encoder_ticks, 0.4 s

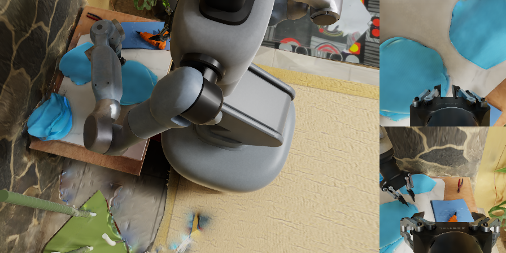R joints -111 80 30 123 7 -14 -2, 300 -199 467, 81 13 -57, 14 -99 -3, 103. L joints 18 -73 45 -87 -140 -26 -73, 390 -52 386, 8 -15 -99, 78 -61 15, 25. Camera -81 477 1690, 9 -26 -96, -95 -31 0
783,2954,2388,3445,2132,1884,2026,103,2251,1221,2556,1063,451,1748,1214,25

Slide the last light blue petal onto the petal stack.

783,2954,2388,3445,2132,1884,2026,103,2186,1228,2546,1134,407,1766,1173,26
